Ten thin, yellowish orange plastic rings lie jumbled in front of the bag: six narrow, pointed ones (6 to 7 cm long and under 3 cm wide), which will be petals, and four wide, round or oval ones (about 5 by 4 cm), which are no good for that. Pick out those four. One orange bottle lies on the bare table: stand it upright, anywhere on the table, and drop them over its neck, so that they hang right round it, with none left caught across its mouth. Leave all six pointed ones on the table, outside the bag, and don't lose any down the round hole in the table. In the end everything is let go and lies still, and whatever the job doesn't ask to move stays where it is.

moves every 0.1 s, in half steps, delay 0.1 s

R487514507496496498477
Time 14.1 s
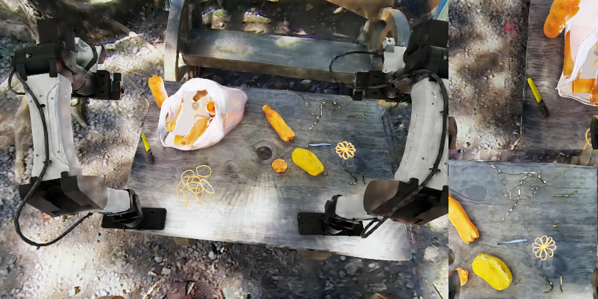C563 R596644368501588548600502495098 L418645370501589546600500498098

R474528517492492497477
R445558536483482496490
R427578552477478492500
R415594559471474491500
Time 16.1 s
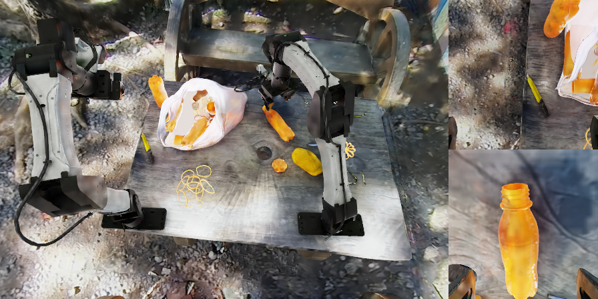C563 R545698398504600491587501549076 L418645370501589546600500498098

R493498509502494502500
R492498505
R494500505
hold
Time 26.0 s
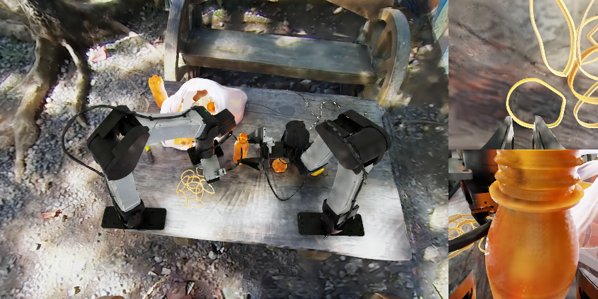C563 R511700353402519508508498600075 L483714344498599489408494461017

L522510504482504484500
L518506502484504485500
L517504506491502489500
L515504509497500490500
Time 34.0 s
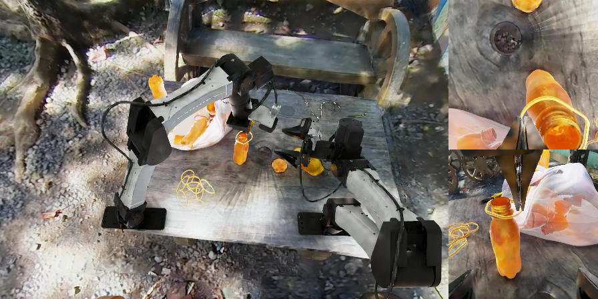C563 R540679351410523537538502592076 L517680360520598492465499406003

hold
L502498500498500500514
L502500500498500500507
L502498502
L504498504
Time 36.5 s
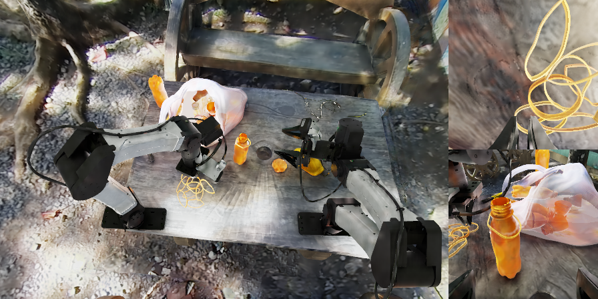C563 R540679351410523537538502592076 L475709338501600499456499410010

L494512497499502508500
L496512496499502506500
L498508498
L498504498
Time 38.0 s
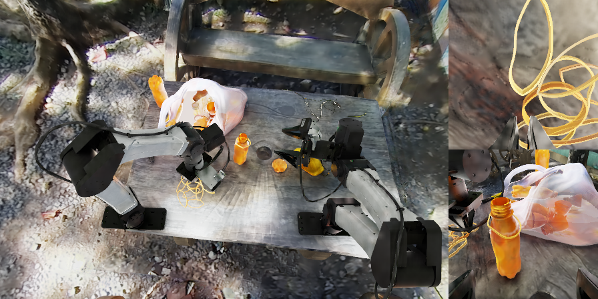C563 R540679351410523537538502592076 L475715337498600499437498422010

L500514498498516500500
L500514498500508500500
L498518496
L497520494
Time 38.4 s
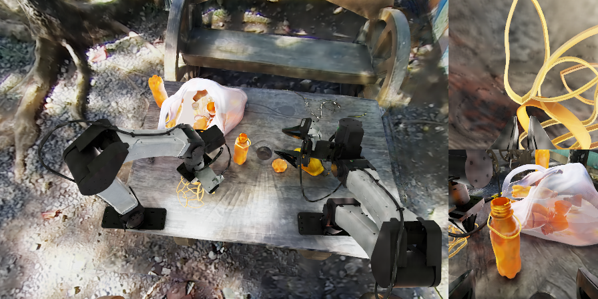C563 R540679351410523537538502592076 L475717337498600500431499428010

L500514496
L496510496
L496506498
L496506500
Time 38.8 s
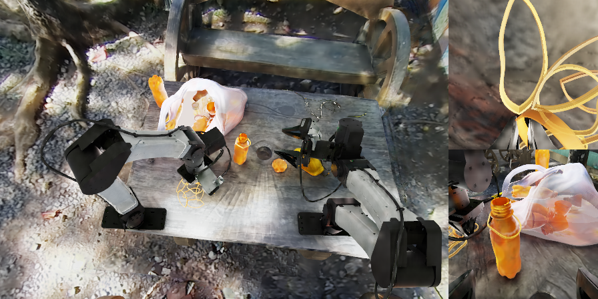C563 R540679351410523537538502592076 L476719336499600500430499428010

L496506500
L496506500
L496504500
L496504500
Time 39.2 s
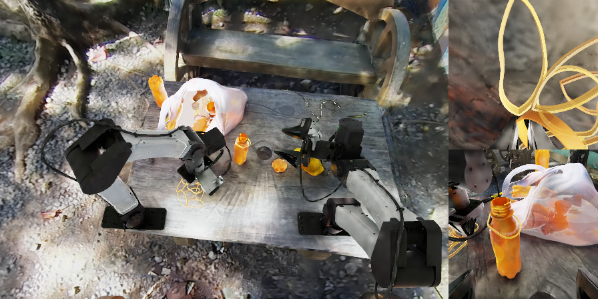C563 R540679351410523537538502592076 L476719336499600499430498428010

L496504500
L496504500
L494504501
L494504501
L496504500
L496504500
L496504500
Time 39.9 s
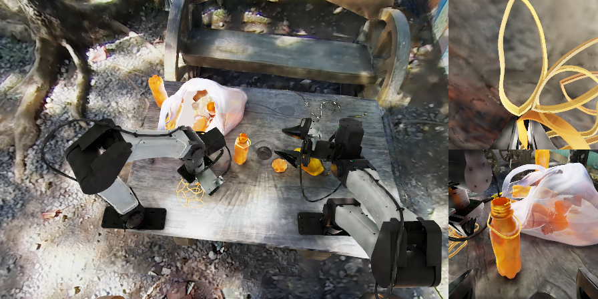C563 R540679351410523537538502592076 L476719336499600499430499428010

L496504500
L496504500
L496504500
L494504501
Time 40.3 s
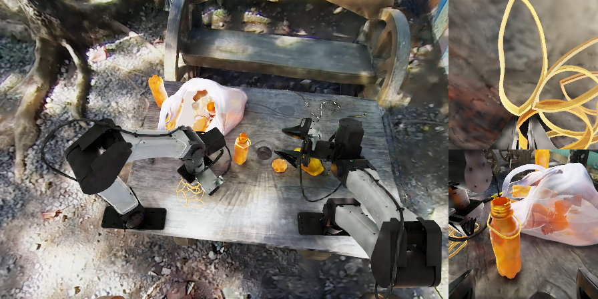C563 R540679351410523537538502592076 L476719336499600499430499428010

L496504500
L496504500498500502495
L496504500498500502495
L494504497498500502495
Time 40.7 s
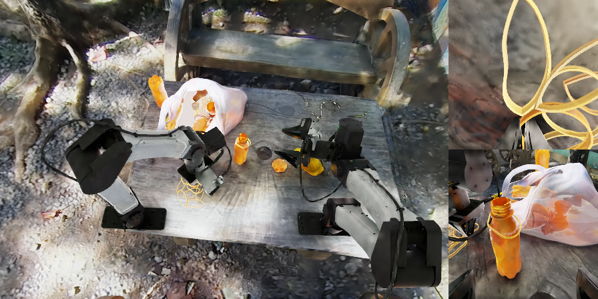C563 R540679351410523537538502592076 L476719337499600500430499428006

L494504497498500502495
L494504497
L493504495498500502509
L493504495
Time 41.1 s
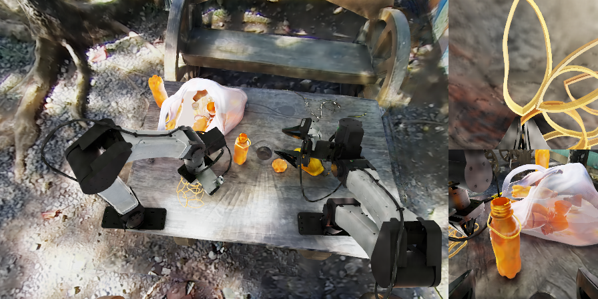C563 R540679351410523537538502592076 L476719337499600500430499429005

L494504497
L494504497
L494504497
L494498499
L494492503
L494486519
L495482533
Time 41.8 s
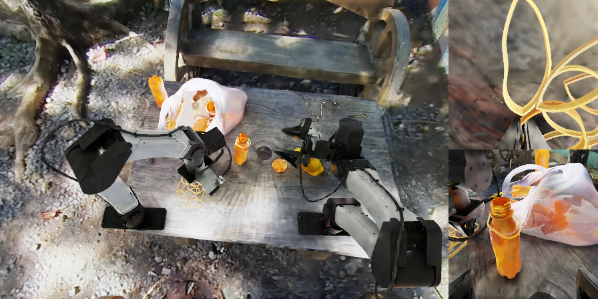C563 R540679351410523537538502592076 L476719337499600499430499429005

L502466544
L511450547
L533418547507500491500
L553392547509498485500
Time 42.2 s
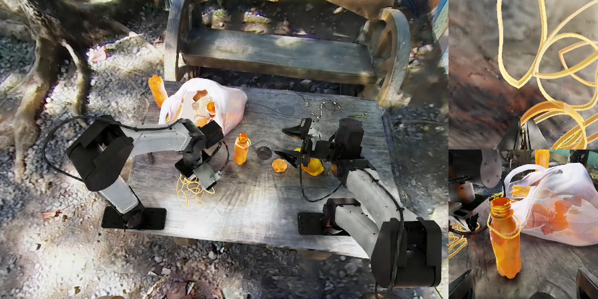C563 R540679351410523537538502592076 L473716340494600496430493429005

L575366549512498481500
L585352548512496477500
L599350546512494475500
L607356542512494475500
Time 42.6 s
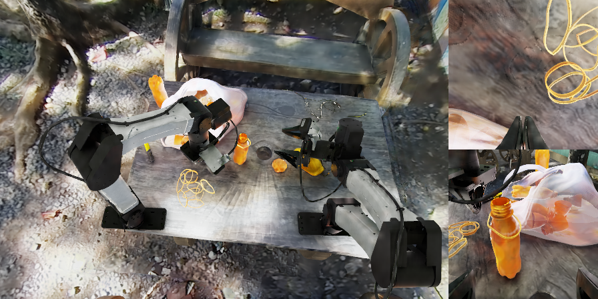C563 R540679351410523537538502592076 L481697347498600499430498429004

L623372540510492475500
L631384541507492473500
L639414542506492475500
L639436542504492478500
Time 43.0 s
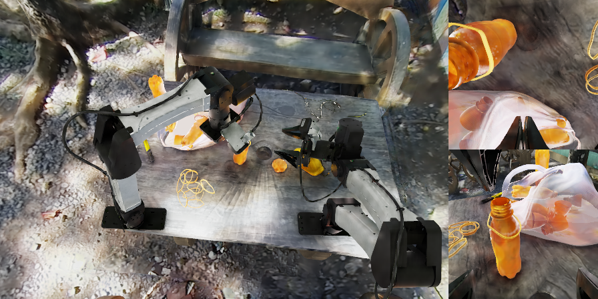C563 R540679351410523537538502592076 L500678355506600504431507428004

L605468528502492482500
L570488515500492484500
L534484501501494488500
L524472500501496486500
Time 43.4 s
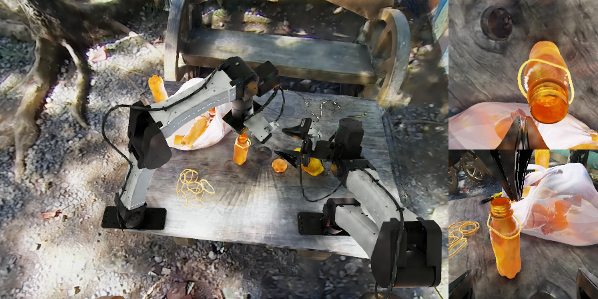C563 R540679351410523537538502592076 L514678360509600504432509427004

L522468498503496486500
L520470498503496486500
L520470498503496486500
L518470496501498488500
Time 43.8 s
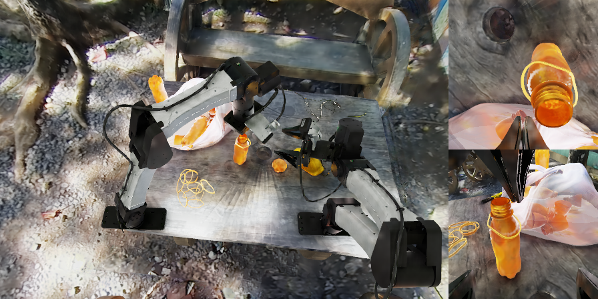C563 R540679351410523537538502592076 L514678360509599505433510427004

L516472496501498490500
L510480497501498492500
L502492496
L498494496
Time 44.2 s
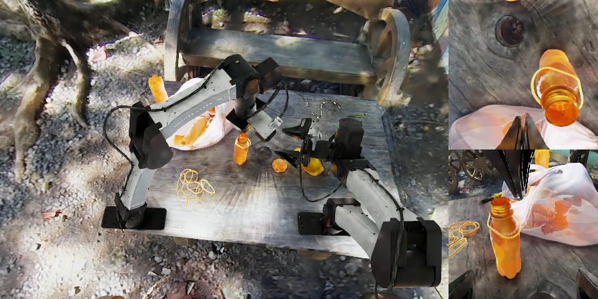C563 R540679351410523537538502592076 L517675360514599506434514426004

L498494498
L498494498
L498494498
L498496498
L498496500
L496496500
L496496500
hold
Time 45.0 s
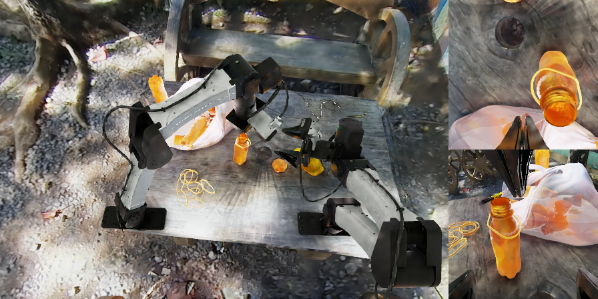C563 R540679351410523537538502592076 L517675360515599506434514426004

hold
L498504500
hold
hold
